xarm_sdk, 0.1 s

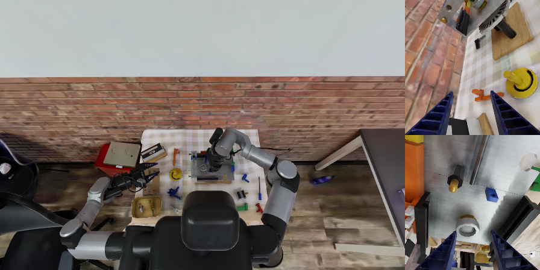R 373 -36 212, -7 22 -97, -95 -31 0, 49. L 376 248 176, 44 -86 -26, -64 -10 -76, 52. Camera 25 -4 1296, 45 0 -89, -1 -100 0
right.set_servo_cartesian([372.8, -36.0, 211.8, -179.9, 13.4, -72.0])
right.set_gripper_position(403)
left.set_servo_cartesian([375.9, 247.7, 176.3, -108.9, -36.7, -141.1])
left.set_gripper_position(430)

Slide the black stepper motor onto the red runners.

right.set_servo_cartesian([368.7, -50.1, 211.5, -180.0, 13.3, -72.0])
right.set_gripper_position(401)
left.set_servo_cartesian([362.9, 239.4, 174.3, -110.5, -38.3, -139.6])
left.set_gripper_position(432)
